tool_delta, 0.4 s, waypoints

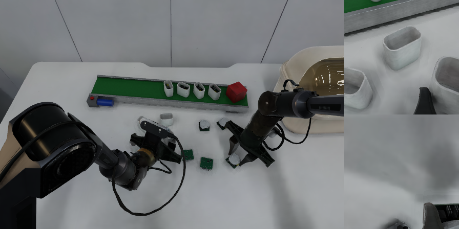R 203 634 290, -22 96 -17, 60 -1 -80, 38. L -19 623 348, 38 55 75, 89 0 -45, 47. Camera 677, 0 82 58, 100 0 0

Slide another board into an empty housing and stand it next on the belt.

R497488467512521475463 L538501500496479520455
